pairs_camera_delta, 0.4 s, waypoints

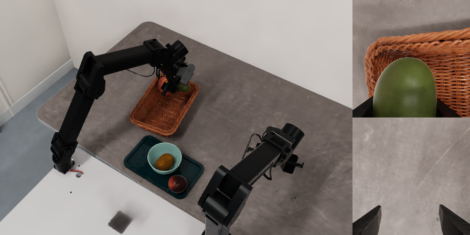R 319 143 1198, 17 23 96, 92 30 -23, 52. L 13 -130 1435, 32 37 87, -48 86 -19, 49. Camera 1154, 0 -63 -78

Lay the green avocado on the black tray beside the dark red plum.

R: position x=+0 y=+0 z=+0 grip=+1 | L: position x=+20 y=+111 z=-92 rotation rx=-2.6 ry=-0.7 rz=+5.5 grip=-41
